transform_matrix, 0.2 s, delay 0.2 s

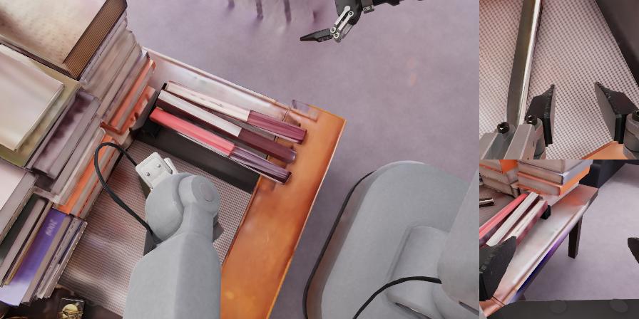R 416 -278 190, 76 52 -40, 57 -82 1, 100. L 449 137 93, 18 -9 -98, -42 -91 1, 35. Camera 289 194 965, 11 -20 -97, -88 -48 0
right matrix: 0.324 0.568 0.757 0.416 0.230 -0.823 0.519 -0.278 0.918 0.006 -0.397 0.190; gripper: 0.100
left matrix: 0.891 -0.418 0.178 0.449 -0.408 -0.908 -0.091 0.137 0.200 0.008 -0.980 0.093; gripper: 0.035

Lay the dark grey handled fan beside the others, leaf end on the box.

right matrix: 0.324 0.567 0.757 0.416 0.229 -0.823 0.519 -0.278 0.918 0.005 -0.397 0.190
left matrix: 0.839 -0.521 0.155 0.443 -0.513 -0.853 -0.095 0.192 0.181 0.000 -0.983 0.086; gripper: 0.034
